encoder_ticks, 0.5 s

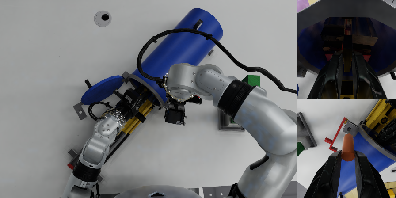R joints -116 -46 110 5 21 -25 70, 277 -61 188, 5 0 -100, 23 97 1, 17. L joints -8 17 -20 -20 -15 39 -15, 323 11 99, 70 -63 -34, -67 -75 2, 10. Camera 123 12 839, 23 -1 -97, -4 -100 0
723,1523,3301,2099,2289,1768,2839,17,1952,2239,1824,1826,1878,2491,1878,10

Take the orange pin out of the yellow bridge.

723,1526,3301,2101,2289,1768,2839,1,1938,2238,1818,1834,1880,2488,1875,26
